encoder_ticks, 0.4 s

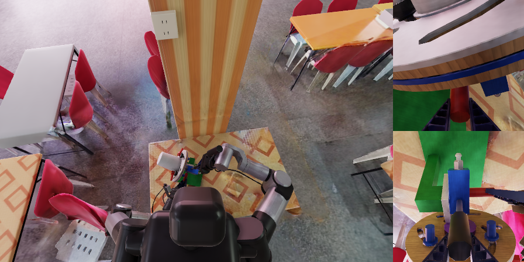R joints -62 -52 49 -111 -77 71 80, 365 -24 260, 9 39 -92, -97 23 0, 22. L joints -25 39 -95 -93 -79 69 -78, 321 70 116, 92 -36 -15, -18 -73 66, 21. Camera 37 -32 1314, 48 2 -88, 0 -100 -2
1348,1460,2606,780,1175,2856,2960,22,1765,2497,973,993,1153,2837,1165,21

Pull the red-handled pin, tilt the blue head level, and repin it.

1258,1543,2630,840,1186,2952,3009,11,1767,2482,972,1004,1155,2839,1168,13
